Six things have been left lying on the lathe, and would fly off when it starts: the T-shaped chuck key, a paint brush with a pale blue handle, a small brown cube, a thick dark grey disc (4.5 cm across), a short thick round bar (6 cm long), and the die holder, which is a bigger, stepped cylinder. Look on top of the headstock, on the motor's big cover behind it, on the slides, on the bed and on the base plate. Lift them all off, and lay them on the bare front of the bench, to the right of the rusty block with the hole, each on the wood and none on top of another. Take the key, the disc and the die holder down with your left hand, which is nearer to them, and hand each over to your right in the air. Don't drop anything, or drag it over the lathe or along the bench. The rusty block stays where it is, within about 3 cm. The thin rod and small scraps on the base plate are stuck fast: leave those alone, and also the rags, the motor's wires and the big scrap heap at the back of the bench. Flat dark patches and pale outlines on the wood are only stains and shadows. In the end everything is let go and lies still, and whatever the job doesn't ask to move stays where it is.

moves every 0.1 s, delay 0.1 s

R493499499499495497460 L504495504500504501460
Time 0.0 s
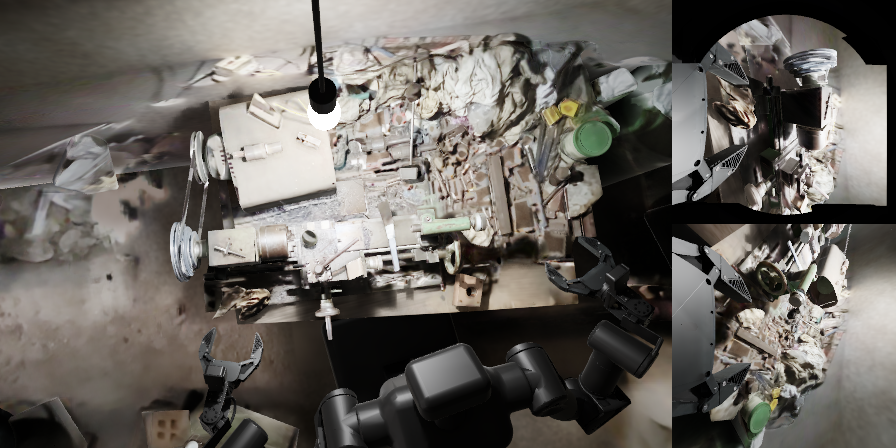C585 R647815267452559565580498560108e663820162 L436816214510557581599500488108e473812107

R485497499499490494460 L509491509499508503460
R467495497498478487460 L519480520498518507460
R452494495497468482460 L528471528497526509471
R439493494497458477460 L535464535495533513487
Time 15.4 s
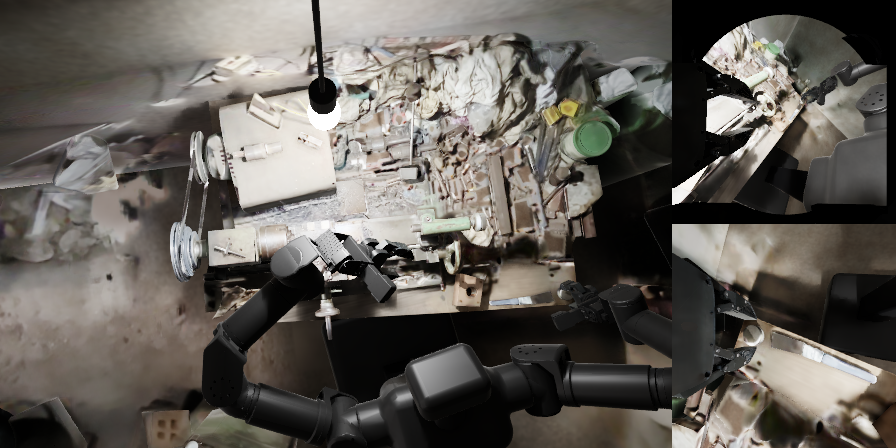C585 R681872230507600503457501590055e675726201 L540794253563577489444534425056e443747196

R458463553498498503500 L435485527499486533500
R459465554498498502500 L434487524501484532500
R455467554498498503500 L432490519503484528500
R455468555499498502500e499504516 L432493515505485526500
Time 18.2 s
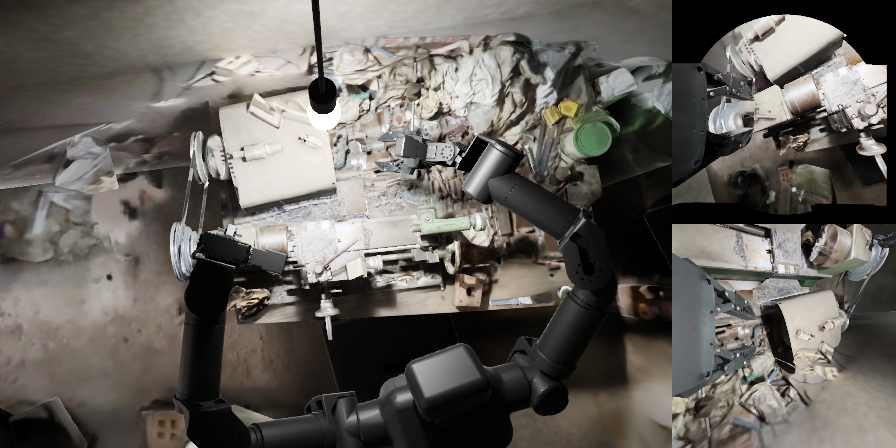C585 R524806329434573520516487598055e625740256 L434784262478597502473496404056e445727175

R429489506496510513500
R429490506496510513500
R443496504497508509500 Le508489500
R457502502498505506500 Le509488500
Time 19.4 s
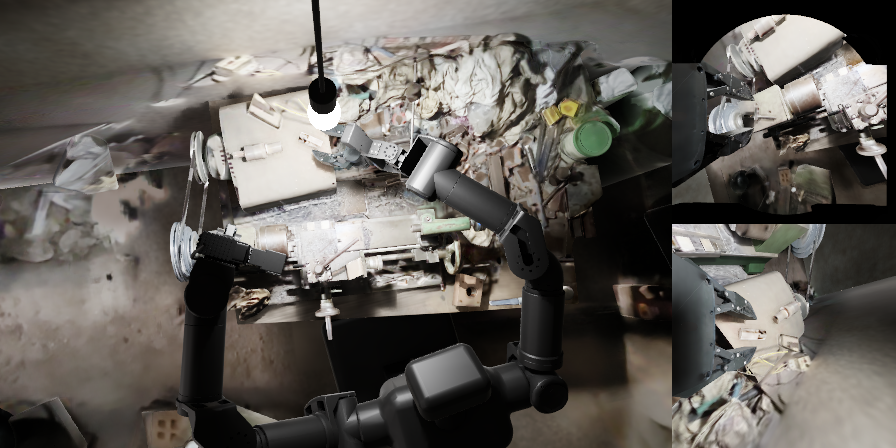C585 R488802333425559530537500593055e600751260 L434784262478598502473496404056e447723175

hold
hold
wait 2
R498504501
R496508502
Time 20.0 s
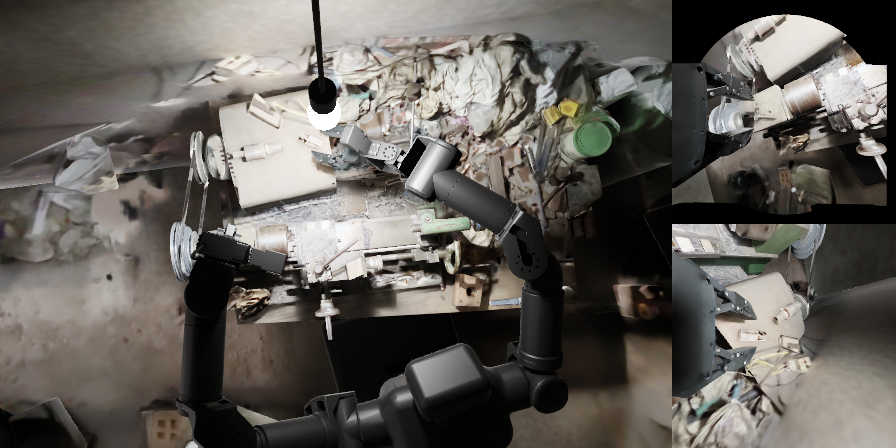C585 R487803333425559530537500593055e600751260 L434784262478598502473496404056e447723175

R492515502501500501500 L499504500500500500493
R490521503 L498509500500500500493
R491522503 L498515499500500500494
R493518503 L497518499e500500500
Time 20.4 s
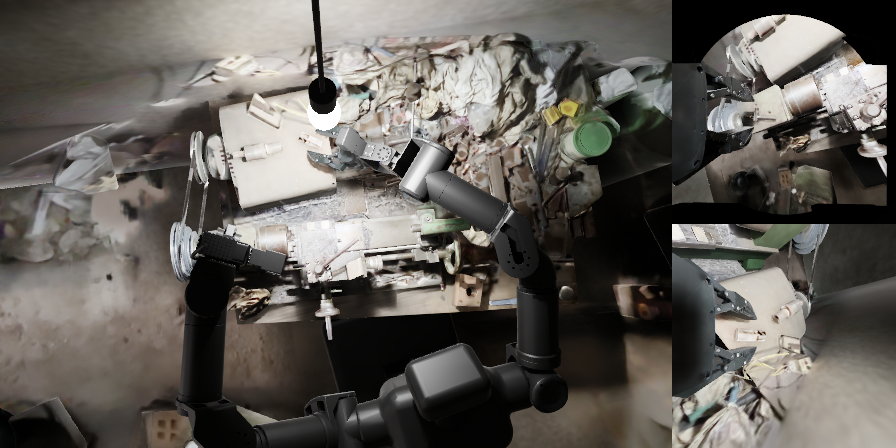C585 R484808334424558530537499593055e597755260 L434786262478597503473497404051e447724175

R496510502 L498515499e502498501
R499507501 L498508498
R499503501 L500503499
hold
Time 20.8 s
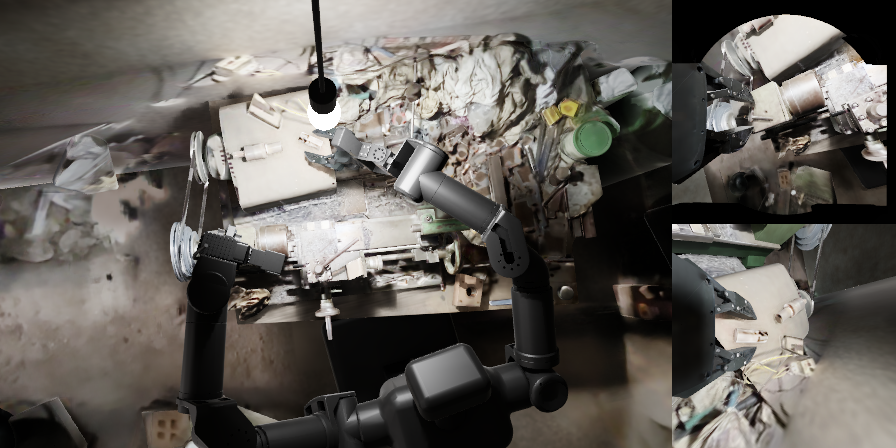C585 R482811335424558530537499593055e594757260 L433791262478598503473497404049e447724175

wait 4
L500501500
L500502500
L500503500
L500503500
L500503500
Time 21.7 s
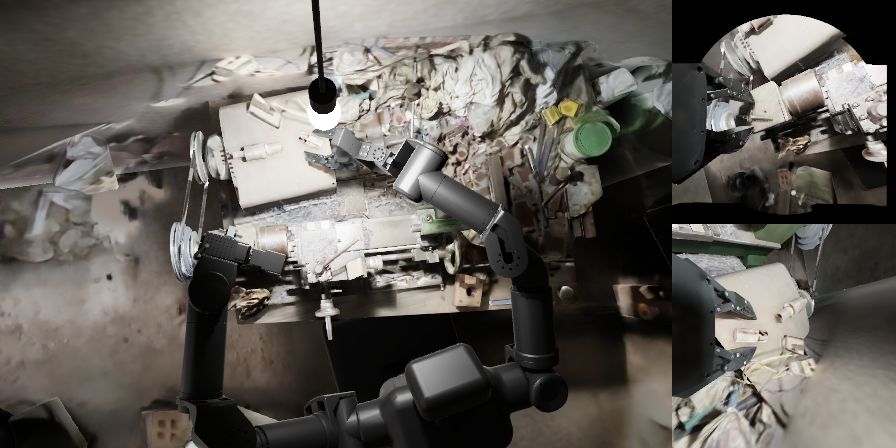C585 R482812335424558530537499593055e594758260 L433791262478597503473497404049e447724175

L499503499
L499504499
L500504500
L500504500
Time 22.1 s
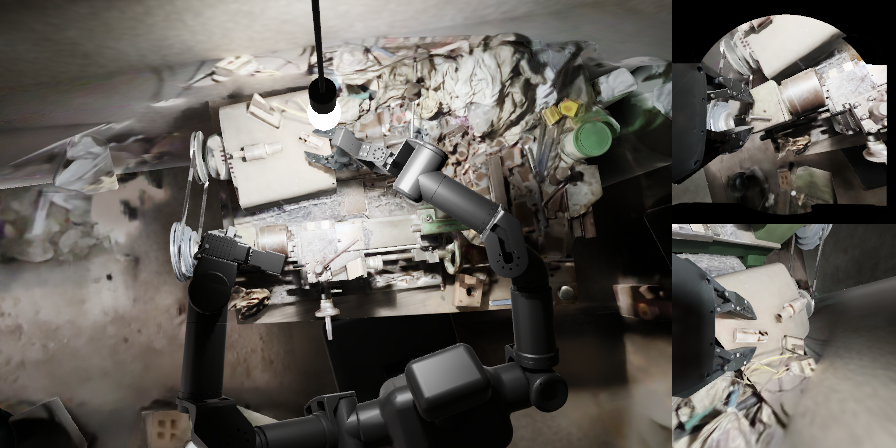C585 R482812335424558530537499593055e594758260 L433792262478597503473497404049e447724175

L500504500
L500504499
L500500500
hold
hold
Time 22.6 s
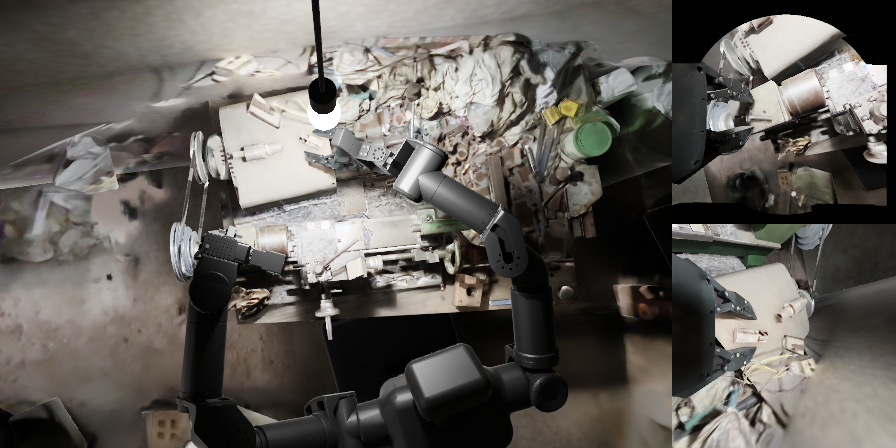C585 R482812335424558530537499593055e594758260 L433792262478597503473497404049e447724175

hold
R500500500500500500460 L501500500500500500460
R500499500500500500460 L501500500500500500460
R500499500500500500460 L500501499500500500460
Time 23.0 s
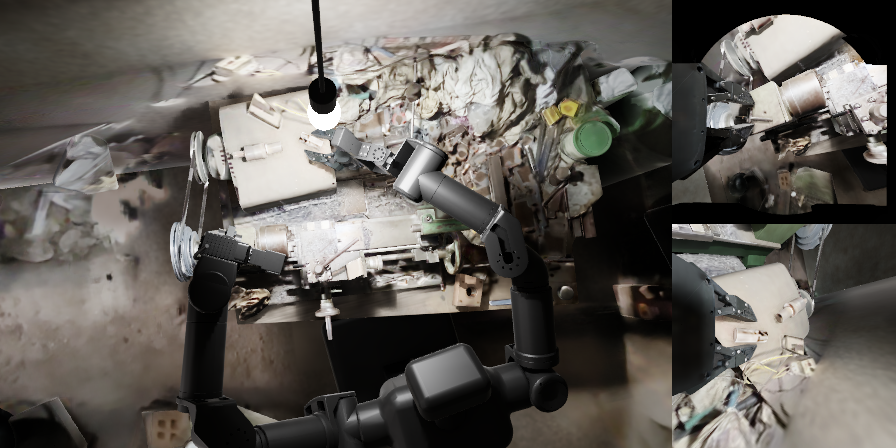C585 R482812335424558530537499593037e594758260 L433792262478597504473497404036e447724175

R500500500500500500472 L500502498500500500470
R500500500500500500474 L500502498500500500470
R500499500500500500474 L499502499499500500470
R500499500500500500474 L499502499
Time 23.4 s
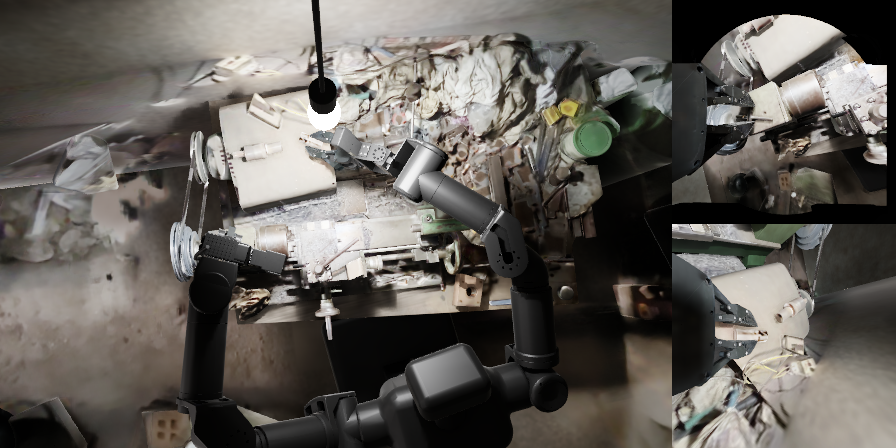C585 R482812335424558530537499593027e594758260 L433792262478597504473498404031e447724175

L499502499
L499502499
L499502499
R500497500 L499501499
R500495500 L500499499
R504484499501500499490 L500495499
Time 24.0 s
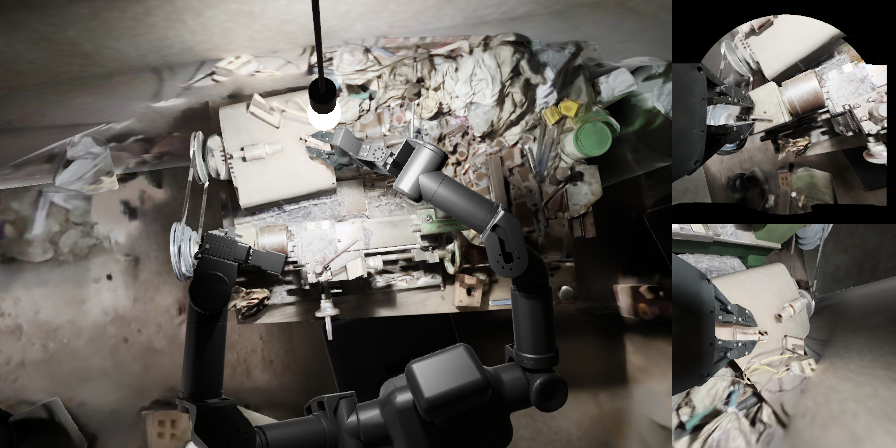C585 R483812335425558530537499593027e594757259 L433792262478597503473497404031e447724175

R506474499502499499490 L500491500
R526475501508494493490 L504484501501500499490
R545485502514490486490 L509477502
R564498503517489479490 L521479501502500495490
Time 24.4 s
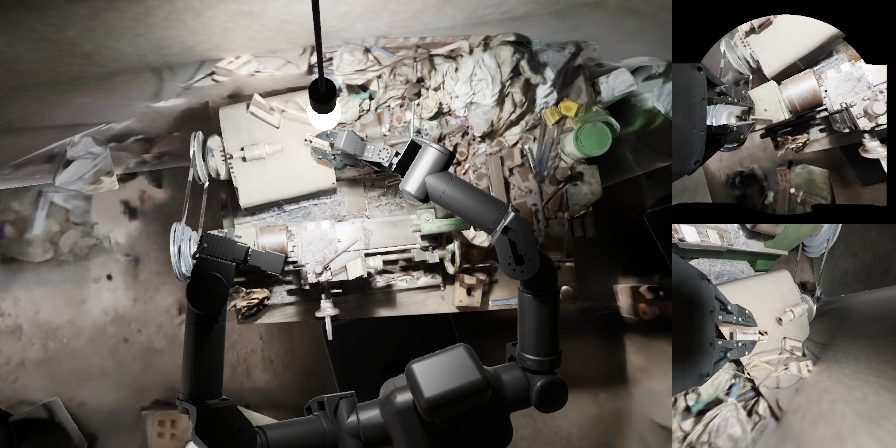C585 R489806333428563530530490595027e600751259 L434789261479598502474496404031e447723175

R569504500519487477490e547476497 L532484499502500491490
R571508498518486477490e548480494 L541491496501500488490
R569511495515487479490 L546494495501500487490
R568512492514487481490 L549496494501500486490
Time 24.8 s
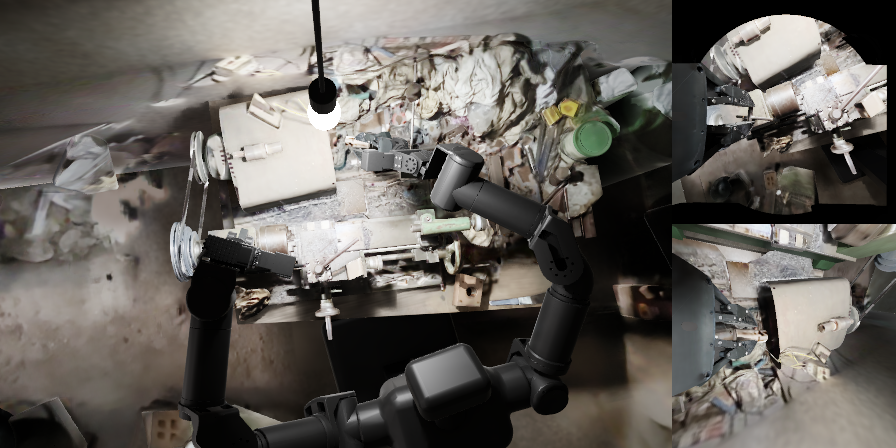C585 R517810333445576535503460591027e617741258 L447785260493600502474500403031e448722173

R569513491513487482490 L549497494501499486490
R570514489511488484490 L549497494501499486490
R568514488510489487490 L549497493501500486490
R567515485507489490490e555504479 L548498493501500486490
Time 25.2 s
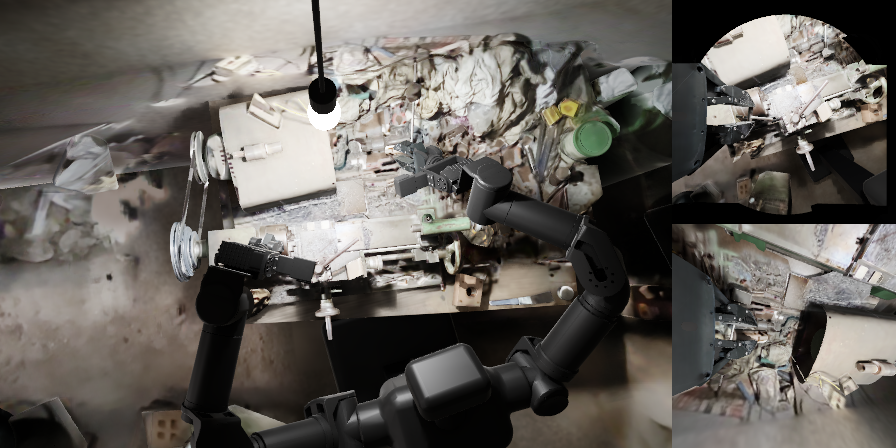C585 R545817329458581540474447581027e635736252 L468785256514599502476505403031e447723170

R567516483505489491490e557510476 L548499493501500486490
R566516479502491494490 L548500493501500485490
R564515476500492496490 L549500493501500485490
R562514472497493498490 L548503493500499486490
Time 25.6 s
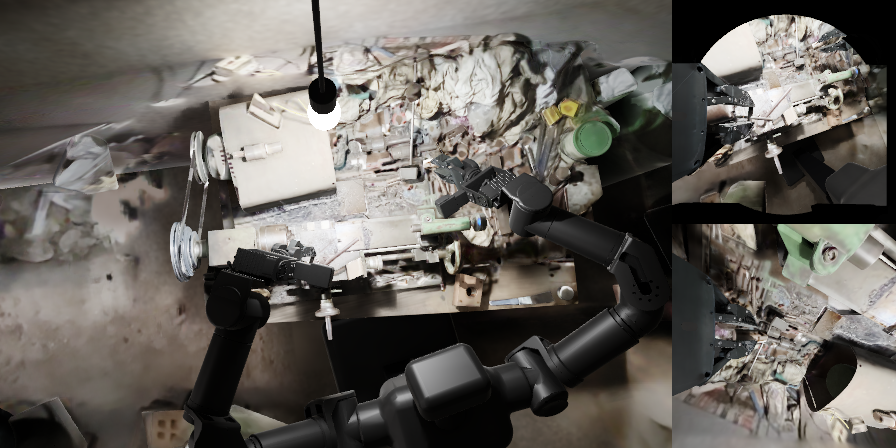C585 R572824322462584539455447572027e657740242 L488786254535594502479510403031e445725168

R561513469494494499490 L548505492500499486490
R556515464491495500490 L547508492500499486490e490515502
R551516461489496501490e541554459 L547509492499499485490e490517504
R543520455485496504490e533565461 L548511492499499485490
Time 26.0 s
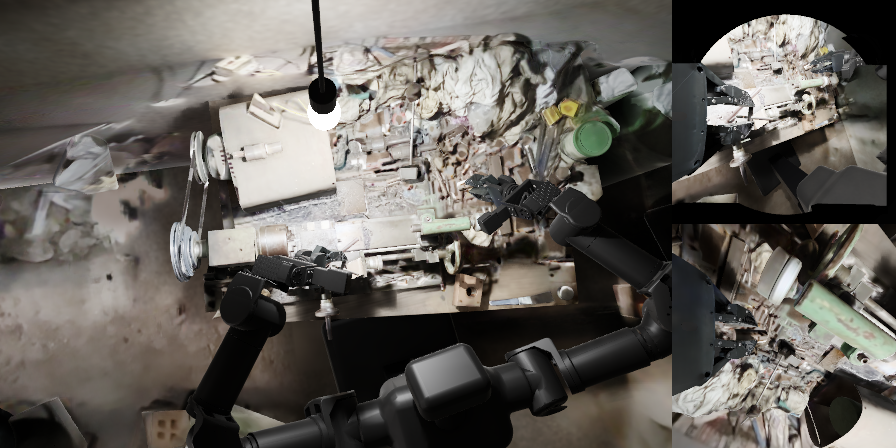C585 R597832307463589525446457572027e676753227 L507788251554584503484514402031e442728168

R536522453483497506490 L546513492499498485490
R533524451482499508490 L546514492499498485490
R530523449481501510490 L546515492499497485490
R528522448482505512490 L545516491499497486490
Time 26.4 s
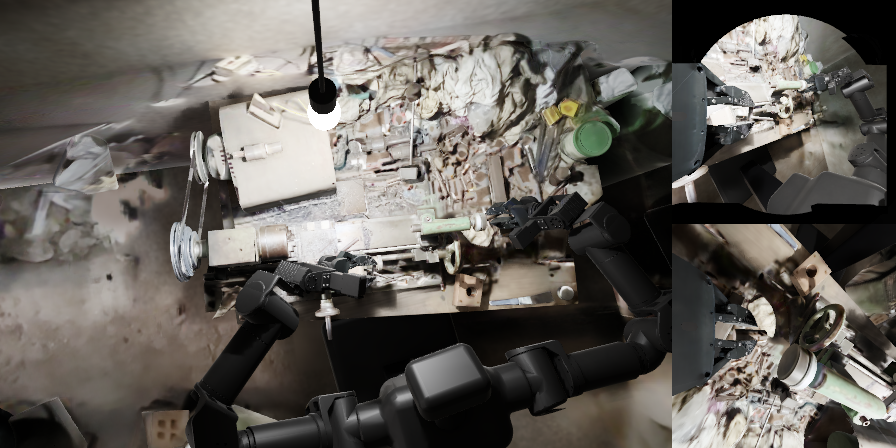C585 R613842285457590499444475579027e685780210 L526794248571570505491516402031e440734171

R528522446482508513490 L545517490498497486490
R524524441483512514490 L545517490498496486490e495519517
R521525439485514514490 L545518489498495486490e496520520
R515526435486516514490e492509430 L546516488497494486490
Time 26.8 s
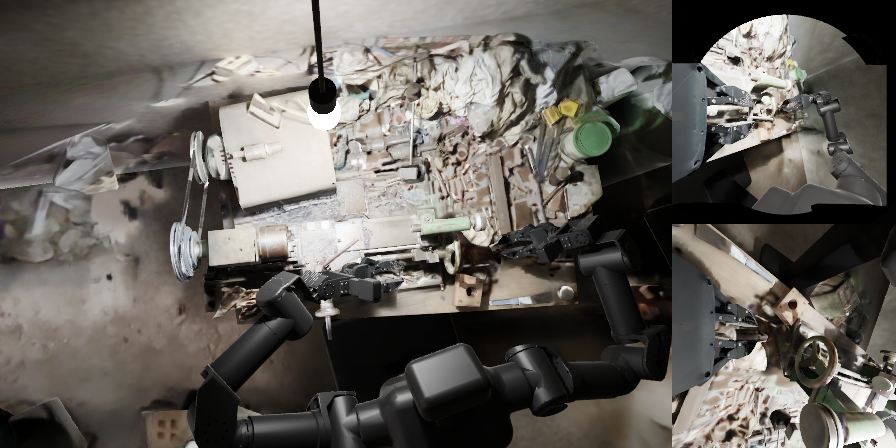C585 R624852263441579484458487590027e683799189 L544801246583555509501515401031e438739178

R511527435486518513490e491497431 L545517487496494487490
R508532446488514509490 L545517486496494487490
R503535459491511507490 L546517486495494487490
R499530479496506504490 L543516486495494488490
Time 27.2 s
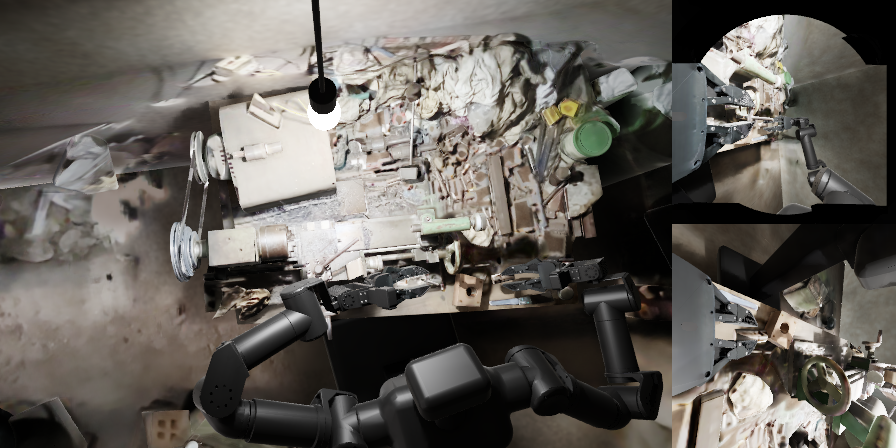C585 R627863241426566485479498598027e679802167 L562807242591538517514510402031e439746189

R498526490498503502490e499501499 L540515486495493489490e511532537
R498517499e503498506 L533512488495494491490e510531530
R499512498 L527508489496496492490
R499507499 L518504494498498495490
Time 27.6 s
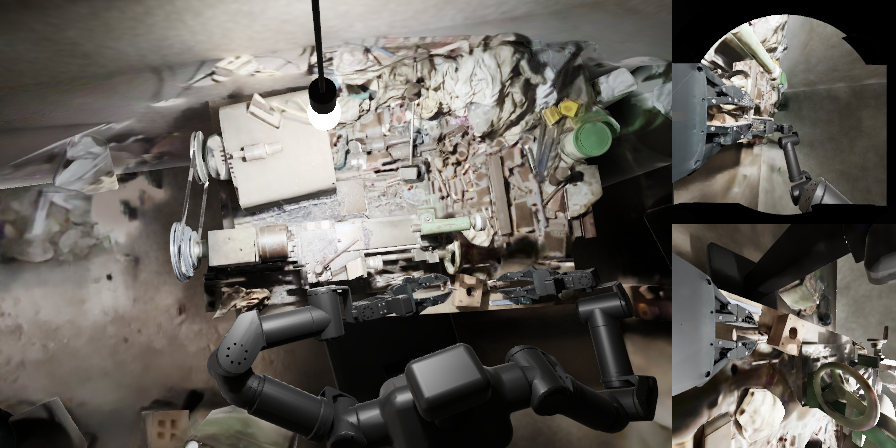C585 R627873237424564487483500599027e678803165 L577813238593527524525501403031e444757202

R498503501 L512503496498499497490
L505499500
L502498500
L501497502
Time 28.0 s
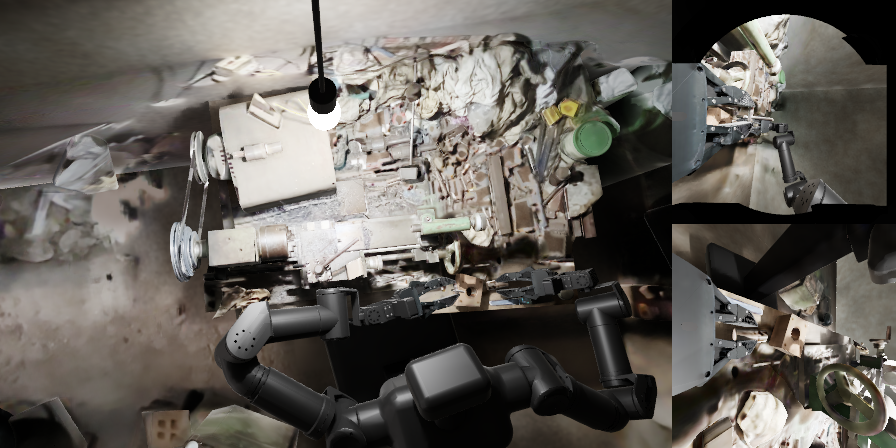C585 R627875236424563487483501599027e677804165 L581814236594524525526497404031e446761206

L501497502
L500498502
L500498502
L500498501
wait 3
R500499500500500500514
R501499500500500500512
R502497500500500500510
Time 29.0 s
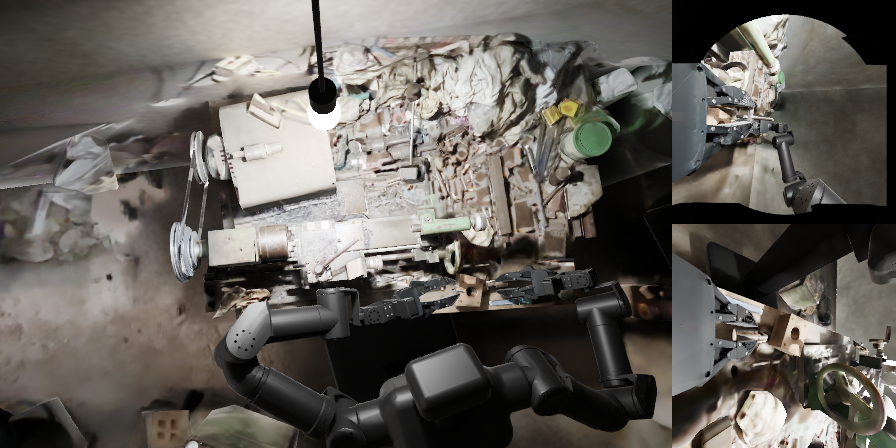C585 R627874237424563487483500599030e677803165 L581814236594524525527498404031e446761206

R504495500
R507484501499499499500
R510475502
R496465508494489498496
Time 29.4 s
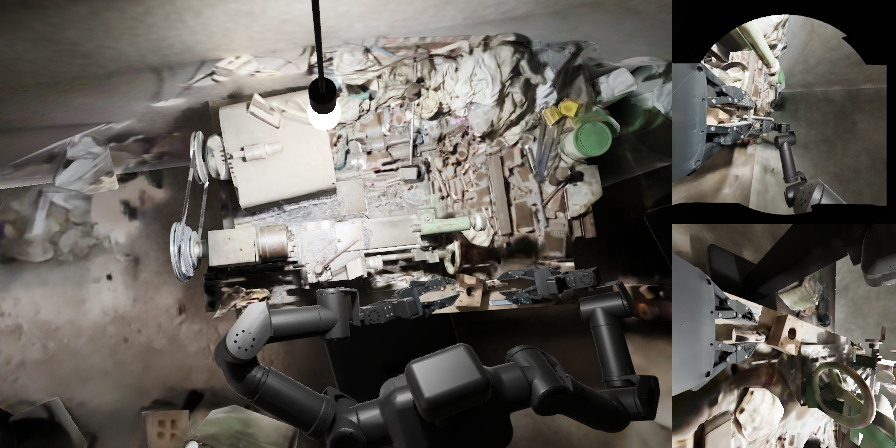C585 R628869237424563486482500598037e679801168 L581814237594524525527498404031e446761206

R481459512489479497500e526469560
R464454519487473499500e525460591
R456457516484471500500
R459456511486478504500
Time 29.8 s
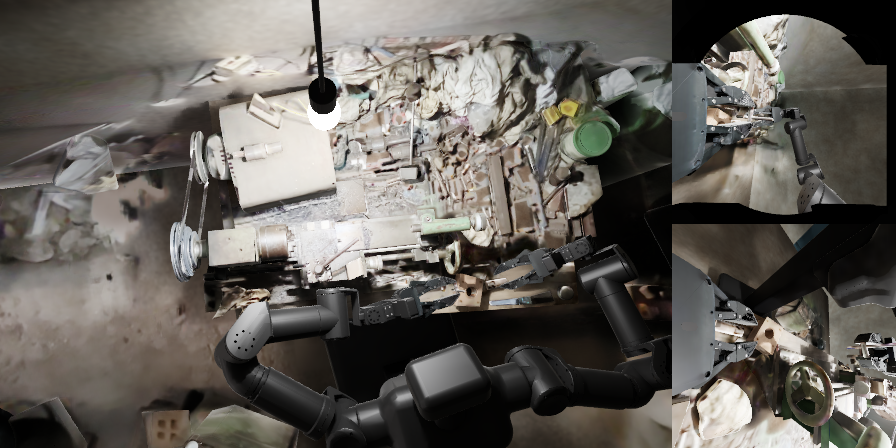C585 R618852242432558455456516588034e686790189 L581814237594524525527498404031e446761206

R466453507489486507500
R471451499492499514500
R474448494495508517500e504531467
R472440490498520524500
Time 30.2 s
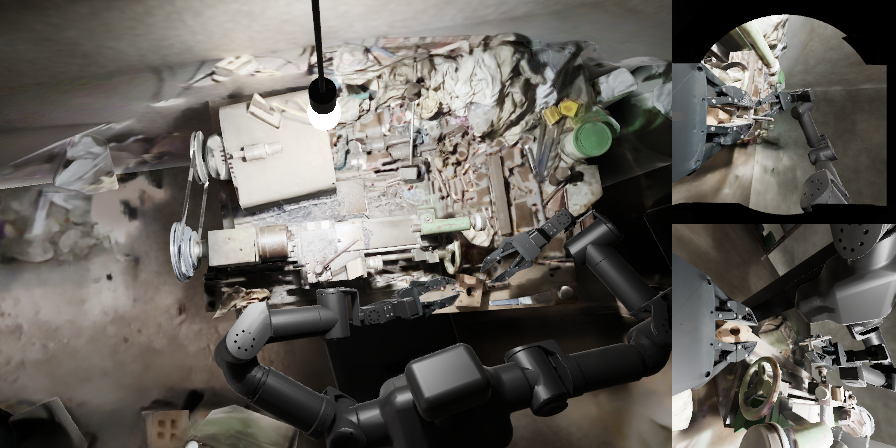C585 R603832244431540439442520579034e685780208 L581814237594524525527498404031e446761206

R475435488501526526500
R474444486500526523500
R472454484500522519500
R470475485500512511500
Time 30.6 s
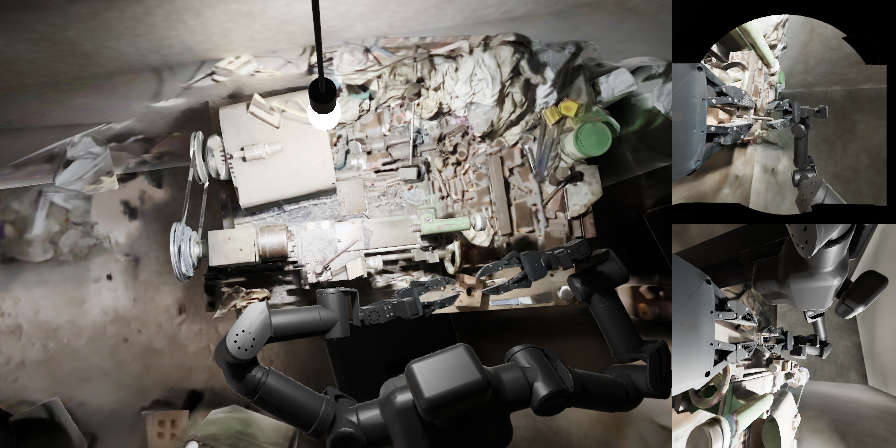C585 R591808240406512467467505594034e684797181 L581814237594524525527498404031e446761206

R470492487499505504500
R476499491
R484501493
R492502496
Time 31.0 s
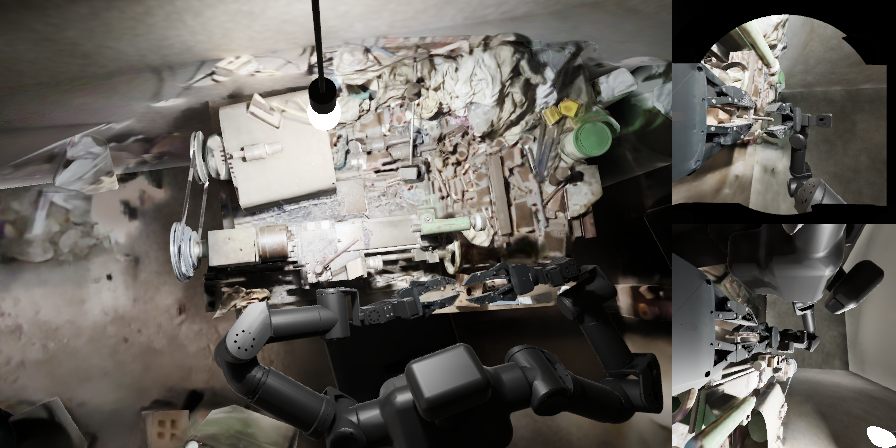C585 R581803236403505475475503597034e681800172 L581814237594524525527498404031e446761206

R496502497
R498502499500500500466
R499501500500500500466
R499501500500500500476
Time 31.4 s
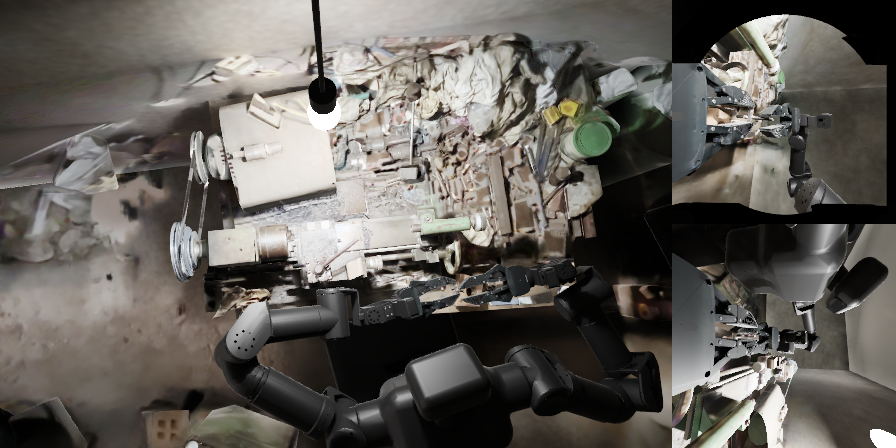C585 R579803235403505474474503597015e681800172 L581814237594524525527498404031e446761206

R500501500500500500495
R500501499500500500495
R500501499500500500495
L500500500500500500518
L500500500500500500518
R502501500 L496499499500500500516
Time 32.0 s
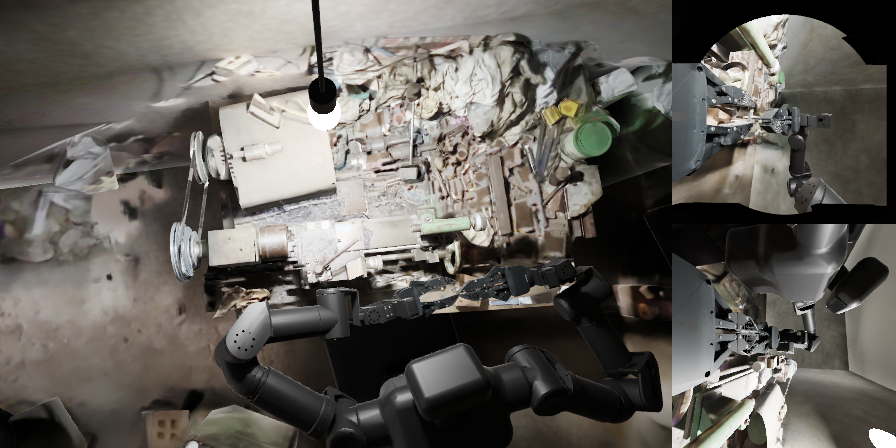C585 R579803235403505474475503597006e681801173 L581814237594524525527498404036e445761206

R504501502 L492499498500500500507
R510509502501495498495 L481497495
R514516501501490496495 L472495492
R509532496503476488495 L463492491
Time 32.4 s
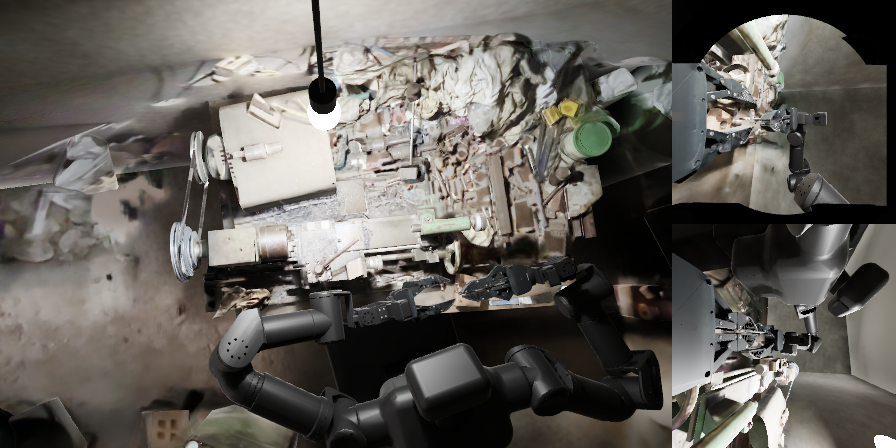C585 R582806234405507469469503595006e682799177 L576812235594523525526498403047e442760199

R504546490506463481495 L457491489
R509547490508464470495 L460491491
R518545490509471461495 L466492493
R525536493511484462495 L478495495
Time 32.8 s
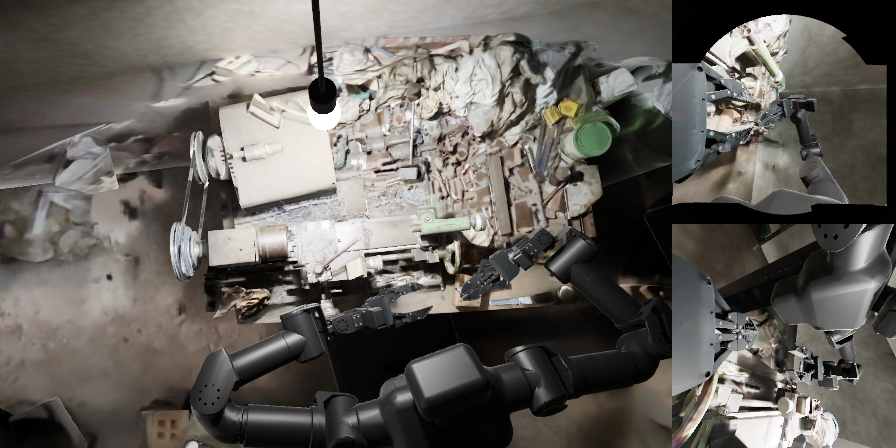C585 R585824230434537434434514574006e685786205 L560808231594524525526498403047e432761176

R531532495513493464495 L486497498
R533528501517504471495 L494499498
R543532504521509470495 L498500500
R545533502520515477495
